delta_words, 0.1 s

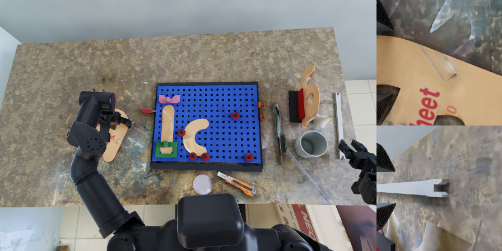R 628 1070 216, 8 70 71, -99 0 11, 43. L -466 1128 342, 1 100 0, -100 1 2, 83. Camera 1127, -9 95 28, 100 9 0

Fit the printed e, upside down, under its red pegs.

R right 0 close 1 L up 5 tipaway 0 close 15
